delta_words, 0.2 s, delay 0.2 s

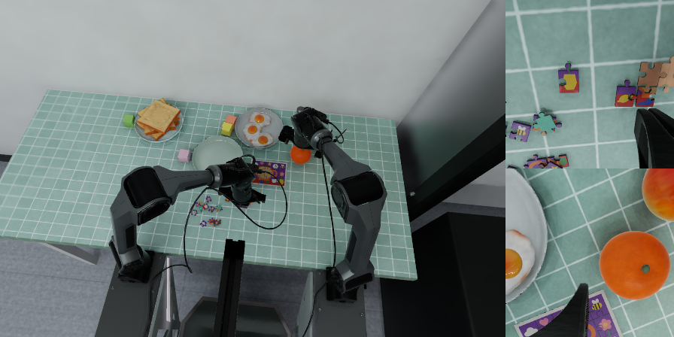R 180 878 543, 12 97 22, 88 0 -48, 99. L -17 942 366, 0 100 -1, 98 0 -17, 0. Camera 979, 2 89 46, 100 -2 0

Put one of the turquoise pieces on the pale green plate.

R open 1 L right 2 up 7 near 1 tipaway 0
